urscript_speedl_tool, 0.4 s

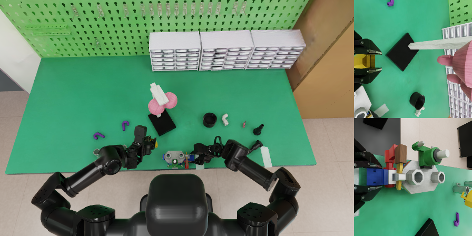R 83 1223 352, -68 74 -1, -2 0 100, 32. L -136 1075 412, 32 68 66, 94 -11 -34, 25. Camera 1248, 0 89 45, 100 0 0

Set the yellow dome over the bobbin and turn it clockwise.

speedl(in_tool([0.000, 0.000, 0.000, 0.00, 0.00, 0.00]), a=5) # right
rq_move(212) # right
speedl(in_tool([-0.002, 0.113, -0.027, -0.16, -0.07, 0.19]), a=5) # left
rq_move(228) # left
